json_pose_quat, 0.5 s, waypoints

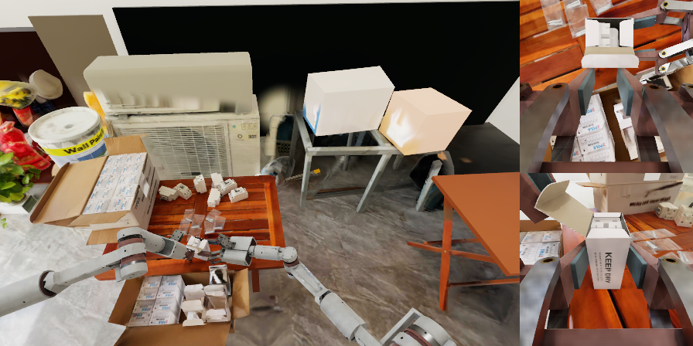R 548 196 60, 26 90 -35, 96 -28 -1, 38. L 497 234 107, 34 -11 -93, -28 -96 1, 26. Base. Camera 115 0 857, 71 0 -70, 0 -100 0
{"right": {"position": [0.548, 0.196, 0.060], "rotation": [0.346, -0.657, -0.491, -0.456], "gripper": 0.038}, "left": {"position": [0.497, 0.234, 0.107], "rotation": [0.029, 0.973, -0.140, 0.180], "gripper": 0.026}, "base": [0.000, 0.000, 0.000]}

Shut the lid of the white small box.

{"right": {"position": [0.547, 0.195, 0.058], "rotation": [0.345, -0.655, -0.490, -0.460], "gripper": 0.035}, "left": {"position": [0.535, 0.224, 0.113], "rotation": [0.031, 0.972, -0.142, 0.184], "gripper": 0.025}, "base": [-0.001, 0.001, 0.000]}
